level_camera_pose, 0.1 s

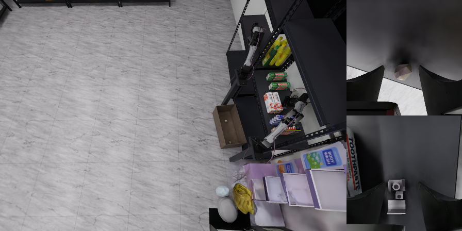R 1144 1464 776, 3 78 63, 100 -1 -4, 62. L 948 1462 1601, 46 87 17, 35 0 -94, 66. Camera 1487, 0 92 40, 100 0 0
R786866444503578563600499496062 L737866650546587517535500406066

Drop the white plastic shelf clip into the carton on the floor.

R784869444501578562600501498051 L737866650546587517535499407056
